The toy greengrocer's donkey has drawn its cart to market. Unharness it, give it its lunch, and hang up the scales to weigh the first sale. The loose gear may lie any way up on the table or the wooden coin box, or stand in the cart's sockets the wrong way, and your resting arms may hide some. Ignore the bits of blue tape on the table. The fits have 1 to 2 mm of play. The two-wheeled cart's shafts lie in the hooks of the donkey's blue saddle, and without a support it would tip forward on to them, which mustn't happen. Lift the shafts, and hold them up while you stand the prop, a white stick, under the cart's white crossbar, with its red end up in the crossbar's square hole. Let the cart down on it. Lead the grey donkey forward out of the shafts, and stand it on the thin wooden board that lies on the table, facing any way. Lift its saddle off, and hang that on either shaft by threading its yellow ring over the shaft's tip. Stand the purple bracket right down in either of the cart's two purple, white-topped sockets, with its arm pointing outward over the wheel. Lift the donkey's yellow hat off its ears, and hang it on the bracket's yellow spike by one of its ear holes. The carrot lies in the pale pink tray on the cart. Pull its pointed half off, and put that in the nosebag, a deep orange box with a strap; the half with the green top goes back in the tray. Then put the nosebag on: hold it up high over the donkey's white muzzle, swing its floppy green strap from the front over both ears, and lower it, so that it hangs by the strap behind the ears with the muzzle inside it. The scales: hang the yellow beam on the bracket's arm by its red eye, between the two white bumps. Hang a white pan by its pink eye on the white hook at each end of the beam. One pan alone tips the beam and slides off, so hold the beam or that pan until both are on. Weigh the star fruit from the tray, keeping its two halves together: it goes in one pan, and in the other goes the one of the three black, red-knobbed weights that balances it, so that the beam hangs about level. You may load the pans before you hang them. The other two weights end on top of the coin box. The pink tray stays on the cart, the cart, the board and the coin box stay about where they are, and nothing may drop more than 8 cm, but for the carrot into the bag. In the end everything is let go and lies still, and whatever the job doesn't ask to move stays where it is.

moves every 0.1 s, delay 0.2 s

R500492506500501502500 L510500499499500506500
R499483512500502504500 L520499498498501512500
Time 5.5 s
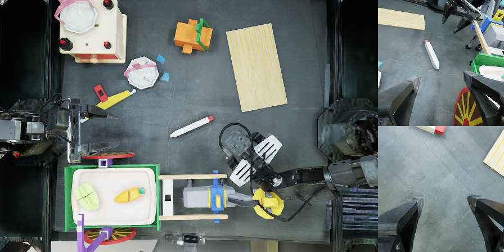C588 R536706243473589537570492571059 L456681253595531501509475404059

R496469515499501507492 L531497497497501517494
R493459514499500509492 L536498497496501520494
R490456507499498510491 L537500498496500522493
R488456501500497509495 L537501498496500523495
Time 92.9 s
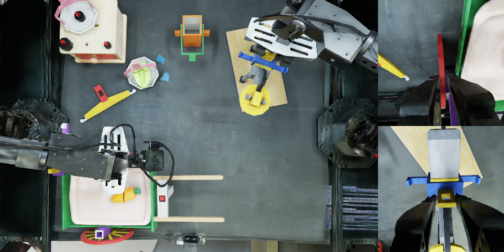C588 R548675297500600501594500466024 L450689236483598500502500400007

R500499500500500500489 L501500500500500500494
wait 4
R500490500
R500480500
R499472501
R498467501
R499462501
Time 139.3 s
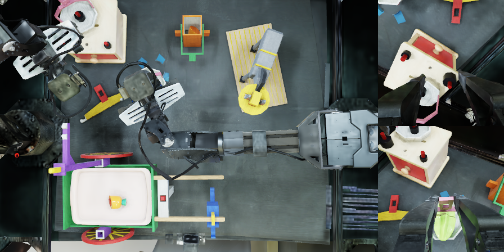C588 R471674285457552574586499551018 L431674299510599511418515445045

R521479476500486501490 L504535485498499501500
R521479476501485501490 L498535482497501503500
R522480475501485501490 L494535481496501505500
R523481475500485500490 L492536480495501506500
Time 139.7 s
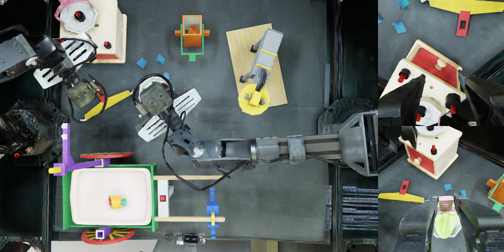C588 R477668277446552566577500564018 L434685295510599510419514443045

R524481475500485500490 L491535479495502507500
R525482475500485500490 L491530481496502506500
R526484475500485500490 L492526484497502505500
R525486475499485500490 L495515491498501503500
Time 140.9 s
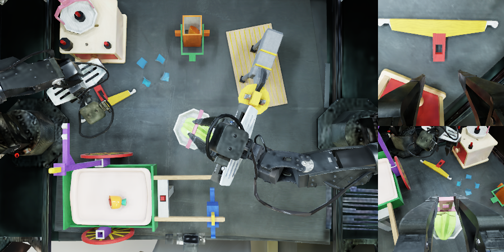C588 R503648253419550530534499594018 L429702286498600501416499445045

R519494481499490500490
R510501489499494500490
R503506494499497499490
R499508497
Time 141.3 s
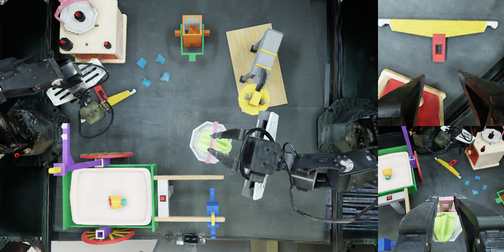C588 R511642246414548518520500598018 L429702285498600501416499445045

R499509498
R498508499
R498509499
R498507499
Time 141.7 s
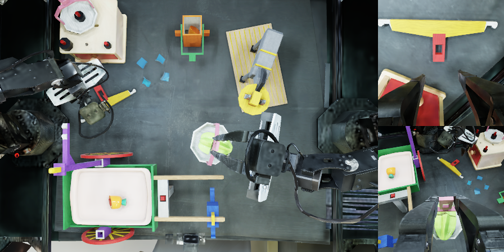C588 R512642245414548516519501598018 L429702285498600501417499445045

R498506499
R499504500
R500502501
hold
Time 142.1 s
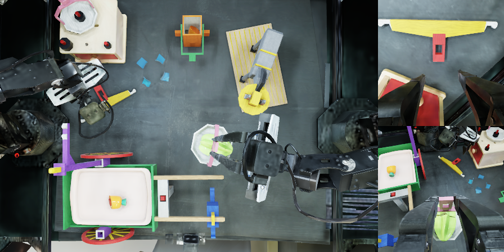C588 R512643244414549515518501598018 L429702285498600501417499445045

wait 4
L500510500
L499518500
L500529500
L500535501
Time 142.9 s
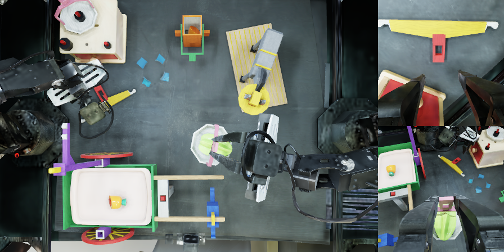C588 R512643244414549515518501598018 L429705285499600501416500445045

L499532502
L499526502
L499516501
L499507502
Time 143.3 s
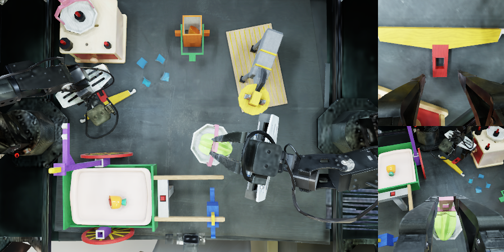C588 R512643244414549516518501598018 L430714285499600501416500446045

L498503502
L498502501
L498502502500500500491
L498501502500500500491
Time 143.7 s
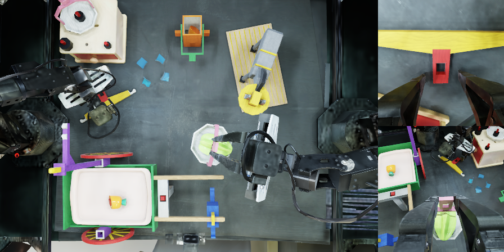C588 R512643244414549516518501598018 L430717285499600501416500446045

L499501501500500500495
hold
hold
hold
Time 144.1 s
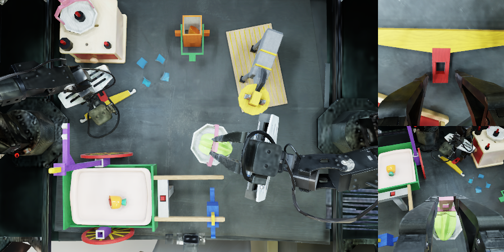C588 R512643244414549516518501598018 L429717285499600501416500445037

L499500500500500500493
L499500500500500500493
hold
hold
hold
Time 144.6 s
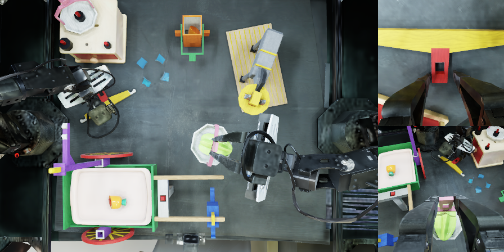C588 R512643244414549516518501598018 L429717285499600501416500445031

hold
L500500500500500500480
L500500500500500500480
L500500500500500500489
L500500500500500500490
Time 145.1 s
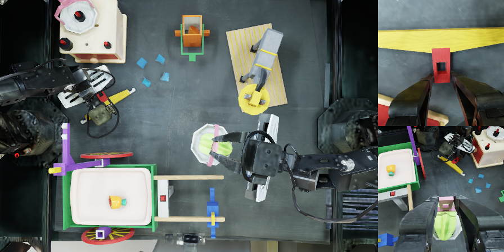C588 R512643244414549516518501598018 L429717285499600501416500445022

L500500500500500500490
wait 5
L502492499
L504484499
L511479497500501499490
L519476496501503498490
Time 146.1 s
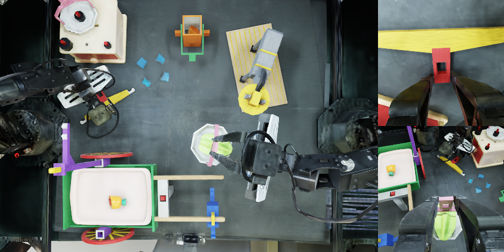C588 R512643244414549516518501598018 L429716285498600501416499445022

L532480491500507498490
L542484488500510498490
L548488487500512498490
L550489485500512498490
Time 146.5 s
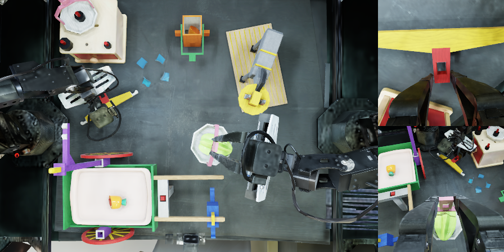C588 R512643244414549516518501598018 L436710283498600501412498452022

L550491485499512498490
L550493485499513498490
L550497485500513498490
L550500484500513498490
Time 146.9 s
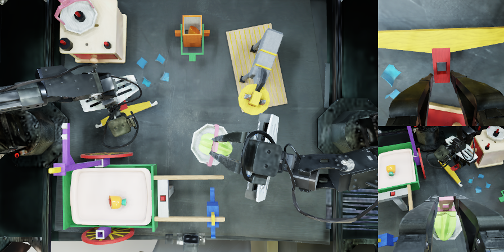C588 R512643244414549516518501598018 L452708278498600500406498466022

L546503485500512498490
L542505486500511498490
L531508490500507498490
L521511493499504498490
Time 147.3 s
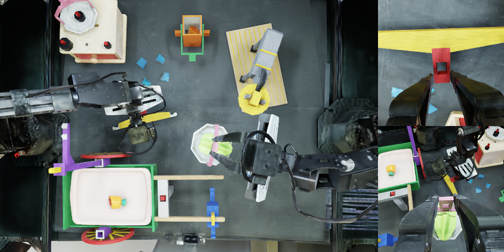C588 R512643244414549516518501598018 L465711275498600500402498478022

L513511496500502498490
L509512497
L508505498
L506500497
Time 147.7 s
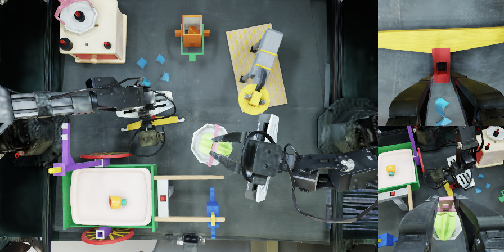C588 R512643244414549516518501598018 L470717273498600500402498483022

L504499497
L504499497
L504499497500500498516
L504499497500500498516
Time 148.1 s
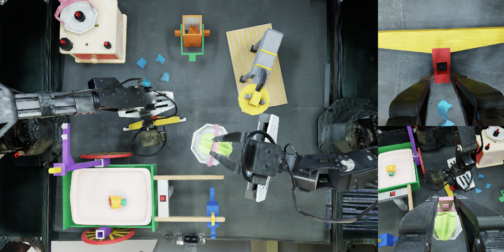C588 R512643244414549516518501598018 L470717273498600500401498483022

L503499496500500499511
L501499496
L501499496
L501499496
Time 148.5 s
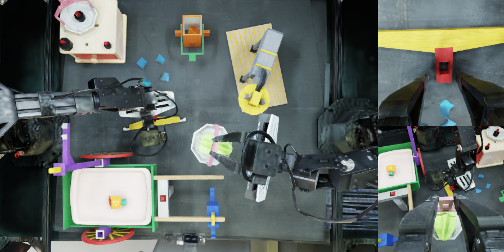C588 R512643244414549516518501598018 L471717274500600500401500483036

L500499496
L501499496
L501499496
L501498496
L501499496
L501499496
L501499496
L501499496
L501499496
L501495496497500500500
L500491496495501499500
L501490497487500498500
L503489499480499496500
L505488500475497494506
L506488501474496493506
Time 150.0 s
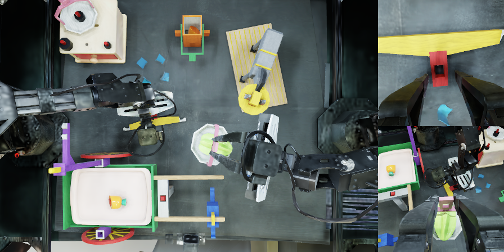C588 R512643244414549516518501598018 L470717272499599487401497486036

L506491499473496494500
L506492498473497494500
L506493498473497494500
L506493499473498494500
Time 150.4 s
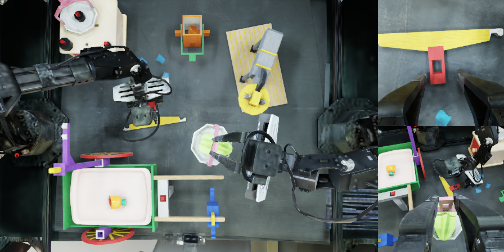C588 R512643244414549516518501598018 L469716272505589456401498484041

L506494499479498495500
L506494500484498496500
L507497499491499497500
L507499499496500498500
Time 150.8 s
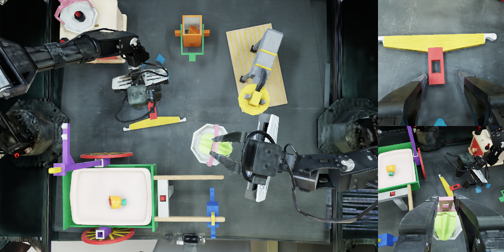C588 R512643244414549516518501598018 L469717272510574433402498483041

L506498500
L505497500
L504497500
L504497500
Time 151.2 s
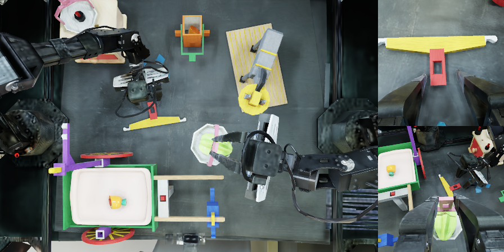C588 R512643244414549516518501598018 L469717271511571431402498483041

L504497500500500499493
L504497500500500499493
L504497500
L503497500
L503497500
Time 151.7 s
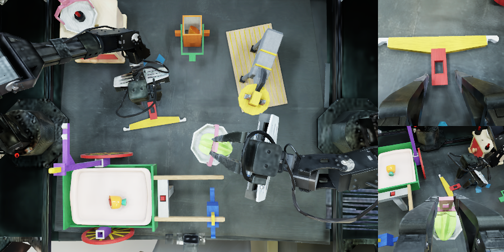C588 R512643244414549516518501598018 L470717272511571431402498482035

L502498499
L501498499500500499494
L501498499500500499494
L501499499
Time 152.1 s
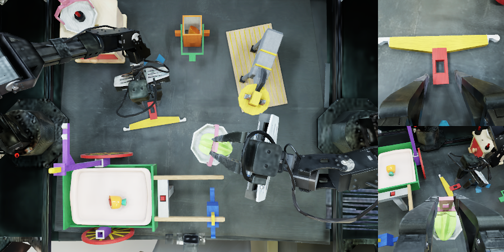C588 R512643244414549516518501598018 L470717272511571431402499482034

hold
hold
hold
L500499500500500500481
L500499500500500500481
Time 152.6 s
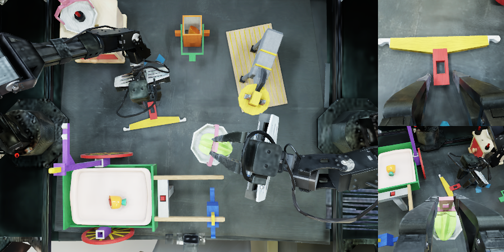C588 R512643244414549516518501598018 L471717272512571431402499482030

L500499499500500500489
L500499499500500500490
L500499500500500500490
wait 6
L500490500
L500480500
L498472503501497500490
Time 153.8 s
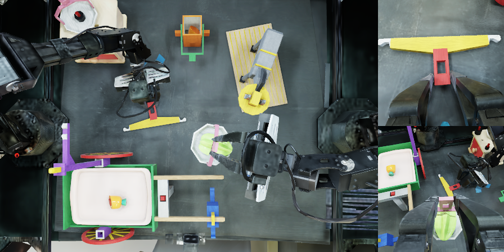C588 R512643244414549516518501598018 L471716271512571431402499483022

L497468507502495501490
L492464516505488502490
L487463522507481504490
L485465524508478505490
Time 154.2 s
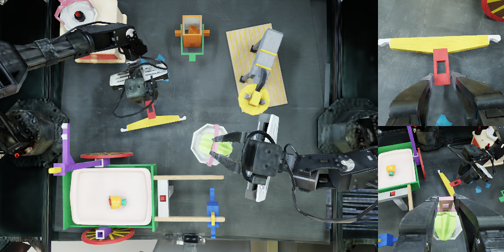C588 R512643244414549516518501598018 L470704273515573433403499476022

L485470521508479505490
L486473517509480506490
L486475515509479507490
L487476515509478508490
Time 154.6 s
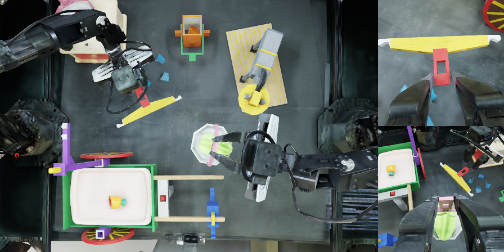C588 R512643244414549516518501598018 L465691280527580447413496451022

L487477515509478509490
L488479513509477510490
L488480511508477510490
L491482509508479510490
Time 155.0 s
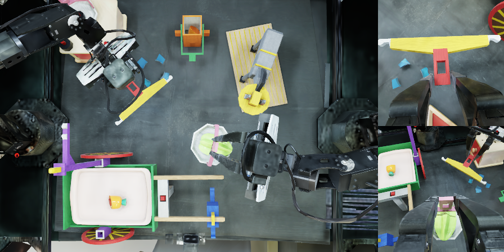C588 R512643244414549516518501598018 L460682284530588464432493427022

L493483509507480510490
L494482509506479511490
L494482509506478511490
L494482508505477512490
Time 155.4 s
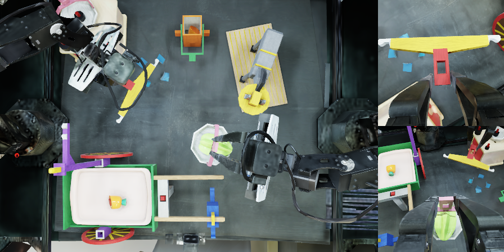C588 R512643244414549516518501598018 L456676285526594477453491412022

L495483508504477512490
L496485507503478512490
L496486506503479511490
L496487506501477512490
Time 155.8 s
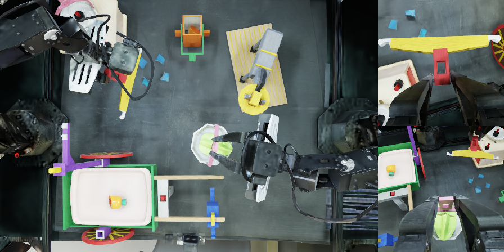C588 R512643244414549516518501598018 L452669286515598487487489401022

L496488505499475514490
L496489505499476513490
L497491504498478512490
L497490503497477512490
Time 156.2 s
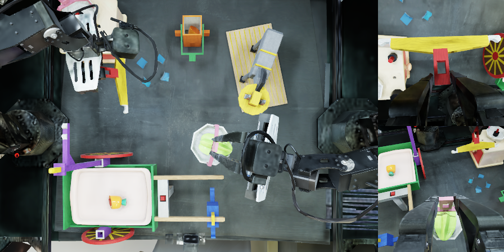C588 R512643244414549516518501598018 L449664286505599489516489402022

L497490502495475513490
L496491503495475512490
L496492503494476511490
L496492502493476510490
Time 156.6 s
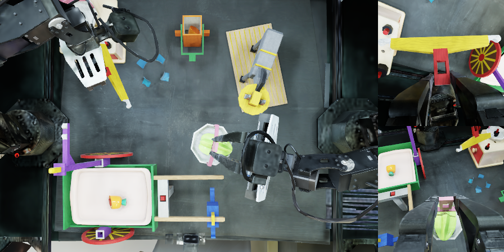C588 R512643244414549516518501598018 L447659285494599484546488412022

L497493501492476509490
L497493500491476509490
L496493500490475509490
L496493498490476508490
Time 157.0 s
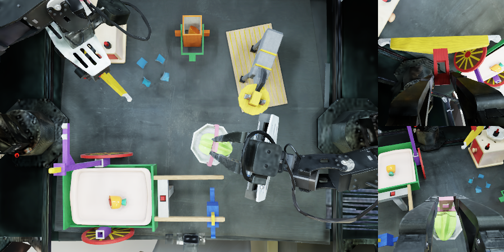C588 R512643244414549516518501598018 L444654282489595470574488433022

L496493498490478507490
L496493496489479506490
L496493494488478505490
L494493491487478505490
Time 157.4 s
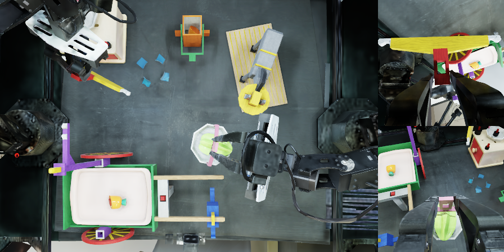C588 R512643244414549516518501598018 L442651280491590457589488455022

L492493488486479504490
L491494484485481503490
L491495481484482503490
L492498477485486503490
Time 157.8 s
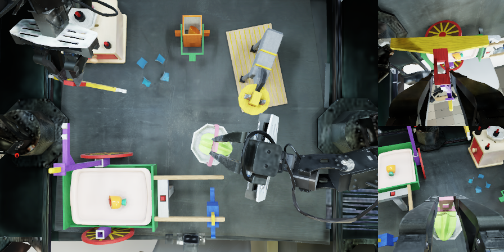C588 R512643244414549516518501598018 L439647275502580441598487485022

L493500474486490503490
L496502476490494502490
L498504478493497502490
L500504482496498502490
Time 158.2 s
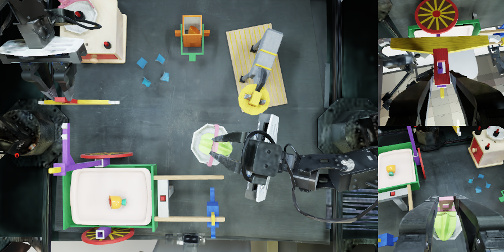C588 R512643244414549516518501598018 L437645266508571430599488499022

L502504483498499502490
L503504490
L503504497
L503505502
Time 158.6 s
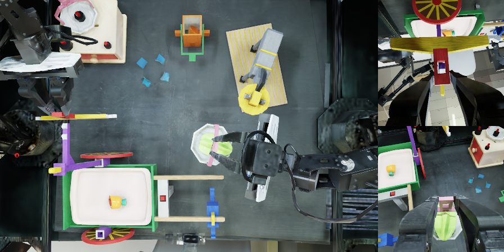C588 R512643244414549516518501598018 L436645259510569428599488502022

L503504502
L503504502
L503504502
L502504502
L501503502
L501502501
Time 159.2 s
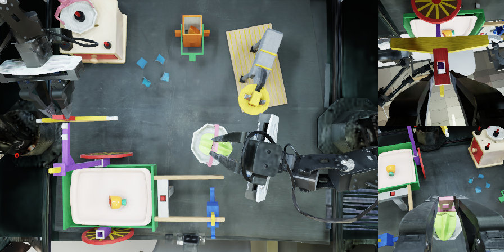C588 R512643244414549516518501598018 L436646259510569428599488502022

hold
hold
hold
hold
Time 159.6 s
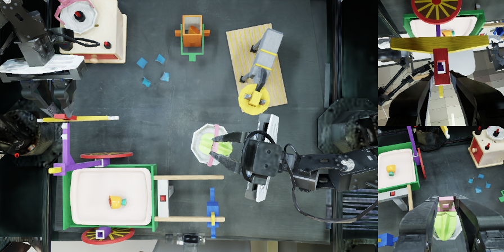C588 R512643244414549516518501598018 L436646259509568427599489502022

L499500499
hold
L500499497500500499490
L499499496
L499498494
L500498493
L500498493
L500498493
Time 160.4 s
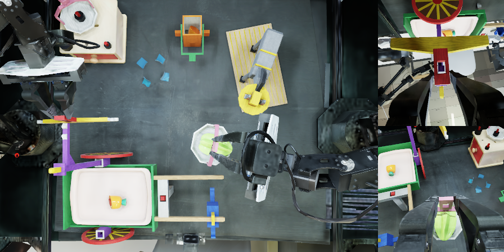C588 R512643244414549516518501598018 L436647258509568427599490502022

L500498493
L500498493
L500498495
L500498497
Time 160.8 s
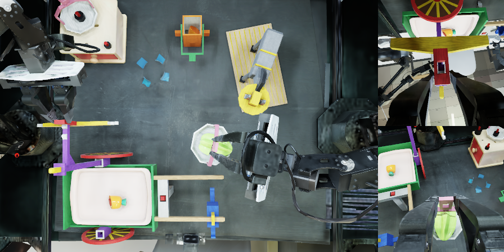C588 R512643244414549516518501598018 L436646256509568427599490502022

L500498498
L500498499
L500498499
hold
hold
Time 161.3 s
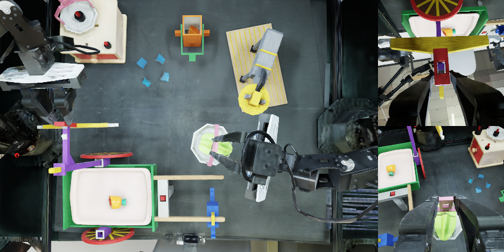C588 R512643244414549516518501598018 L436646255509568427599489502022

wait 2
L500500496
L500500492
L500503491
L500506492
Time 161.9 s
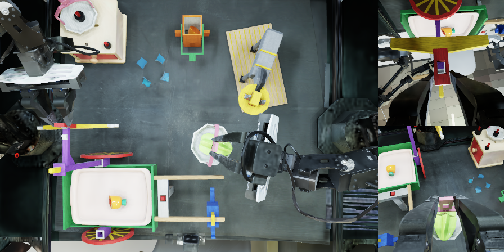C588 R512643244414549516518501598018 L436646254510568428599489503022

L500505496
L500502498
hold
hold
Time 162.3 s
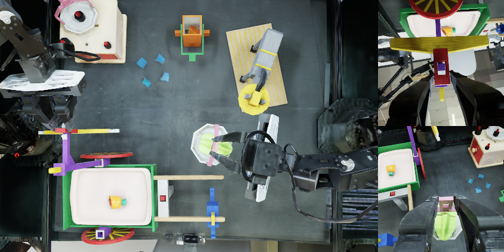C588 R512643244414549516518501598018 L436647252510568428599488502022

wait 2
L500501500500501500516
L500501500500500500516
L500501500500500500511
hold
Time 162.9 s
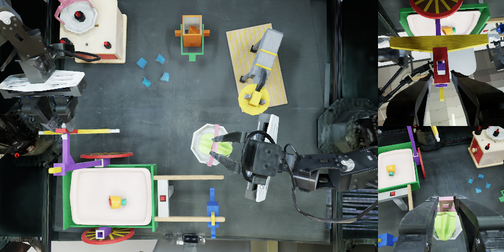C588 R512643244414549516518501598018 L436647252510568428599488502035

hold
hold
hold
hold
